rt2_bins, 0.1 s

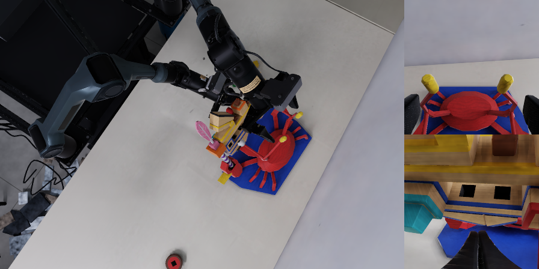R 401 110 100, 97 17 -18, 17 -98 -1, 0. L 513 56 297, 77 -3 -63, -5 -100 -1, 98. Camera 453 -195 964, -12 18 -98, 84 55 0

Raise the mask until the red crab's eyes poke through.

0 128 128 128 128 128 128 255 131 128 126 128 128 128 0
